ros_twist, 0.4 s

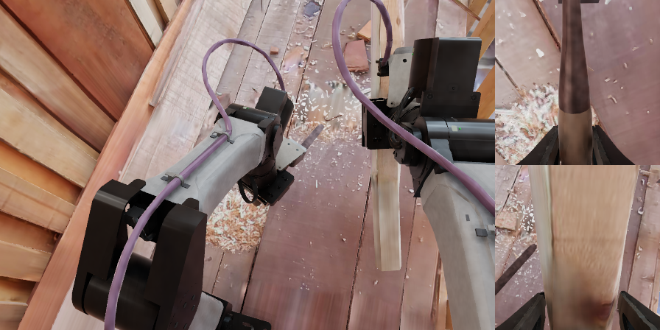R 376 -74 233, 61 15 -78, 26 -97 2, 50. L 263 111 71, -2 0 -100, -43 -90 1, 20. Camera 55 1 723, 36 22 -91, 27 -96 -13

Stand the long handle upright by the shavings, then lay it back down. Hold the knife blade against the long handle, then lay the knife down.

right_twist: {linear: {x: 0.017, y: -0.076, z: -0.100}, angular: {x: -0.06, y: 0.42, z: -0.20}}
right_gripper: {position: 0.008}
left_twist: {linear: {x: 0.021, y: -0.039, z: -0.016}, angular: {x: 0.00, y: 0.00, z: 0.00}}
left_gripper: {position: 0.000}
